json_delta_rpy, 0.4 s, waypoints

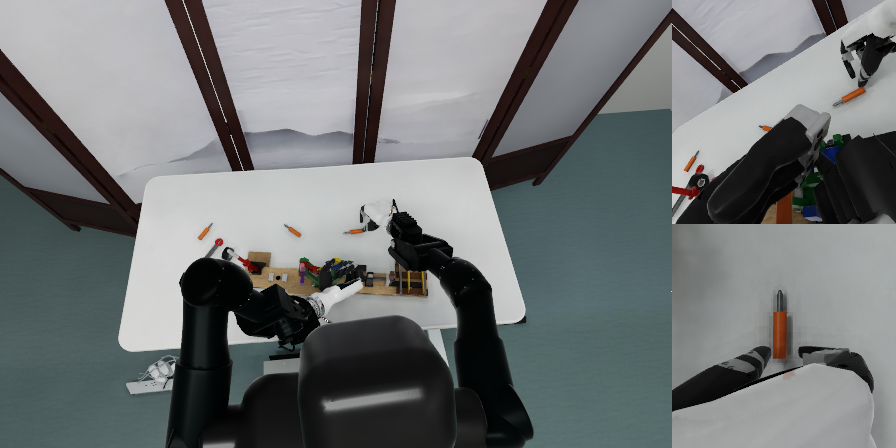R 569 -106 33, -4 50 -86, 100 9 1, 23, tips -18 141 185, -14 180 189, -25 143 149, -46 148 144, -68 151 138. L 395 -14 174, 89 16 -43, -10 -85 -52, 15, tips 45 123 189, 45 179 195, 49 130 149, 69 135 140, 89 138 130. Camera -7 12 1143, 47 -3 -88, -7 -100 0

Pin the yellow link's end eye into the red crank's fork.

{"right": {"position": {"x": -1.3, "y": 1.8, "z": -24.6}, "rotation": {"roll": 0.1, "pitch": 0.4, "yaw": 0.1}, "grip": 0.31, "thumb": {"thumb_x": 0.0, "thumb_y": 0.1, "thumb_z": -0.1}, "index": {"index_x": 0.0, "index_y": -0.2, "index_z": 0.0}, "middle": {"middle_x": 0.0, "middle_y": 0.0, "middle_z": -0.1}}, "left": {"position": {"x": -0.2, "y": 0.0, "z": -0.1}, "rotation": {"roll": 0.0, "pitch": -0.1, "yaw": 0.0}, "grip": 0.00, "thumb": {"thumb_x": -0.1, "thumb_y": -0.4, "thumb_z": 0.1}, "index": {"index_x": 0.1, "index_y": -0.5, "index_z": 0.0}}}
